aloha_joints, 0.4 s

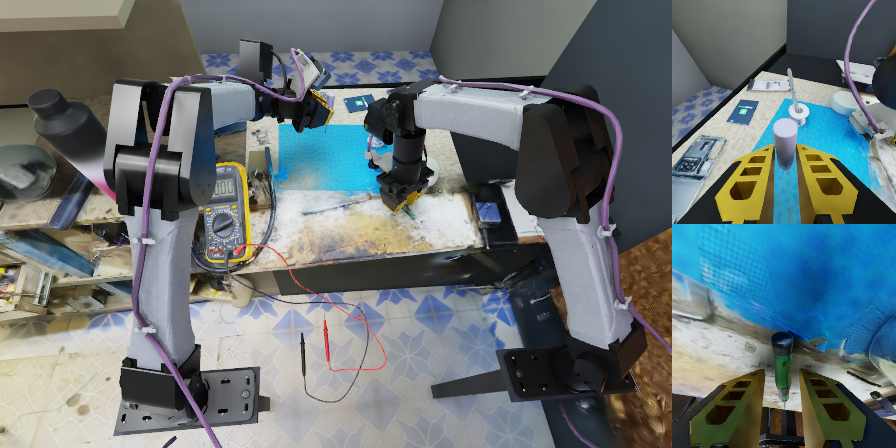R joints 31 139 113 -75 0 2, 356 -93 11, -18 -10 -98, 49 -87 0, 30. L joints -12 137 104 -5 51 31, 551 64 113, 32 -86 -40, -93 -36 2, 17. Camera -28 101 584, 51 -6 -86, -7 -100 3
[-0.210, 2.394, 1.811, -0.092, 0.890, 0.538, 0.18, 0.543, 2.430, 1.966, -1.307, -0.008, 0.033, 0.32]

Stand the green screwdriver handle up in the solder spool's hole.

[-0.210, 2.394, 1.811, -0.092, 0.890, 0.538, 0.12, 0.540, 2.472, 1.943, -1.297, -0.004, 0.031, 0.13]
